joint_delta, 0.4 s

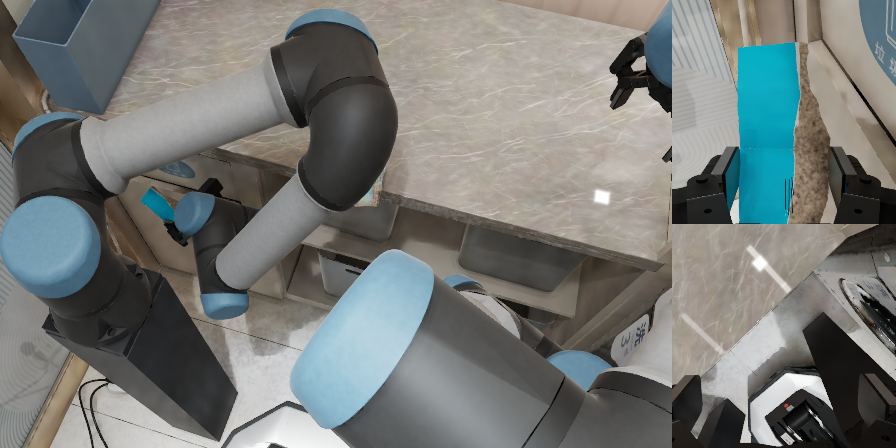R joints -204 -116 115 -89 -91 19, 329 -339 314, -2 -1 -100, -67 -74 2, 85. L joints -239 -15 141 -168 -55 -147, 285 393 -245, 17 82 -55, 96 -26 -9, 48. Camera -219 -115 947, 44 14 -89, 30 -95 0

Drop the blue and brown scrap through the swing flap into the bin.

L550509501495533486460
